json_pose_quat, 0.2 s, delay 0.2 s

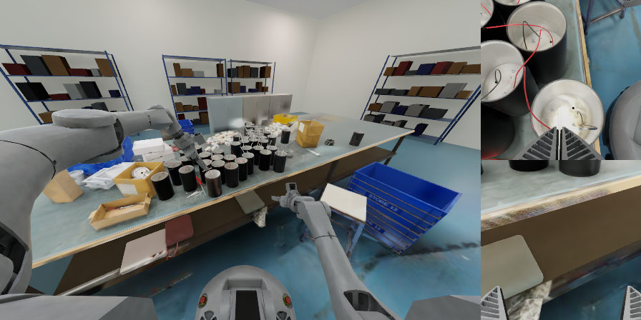R 512 -243 -3, 77 -3 -64, -3 -100 1, 118. L 550 230 197, 16 -38 -91, -93 -38 -1, 2. Base. Camera -114 23 640, 86 0 -50, 0 -100 0
{"right": {"position": [0.512, -0.243, -0.003], "rotation": [0.013, 0.905, -0.011, 0.425], "gripper": 0.118}, "left": {"position": [0.550, 0.230, 0.197], "rotation": [0.116, 0.810, -0.546, 0.180], "gripper": 0.002}, "base": [0.000, 0.000, 0.000]}

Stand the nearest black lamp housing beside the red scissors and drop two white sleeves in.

{"left": {"position": [0.558, 0.210, 0.174], "rotation": [0.117, 0.812, -0.543, 0.179], "gripper": 0.000}}
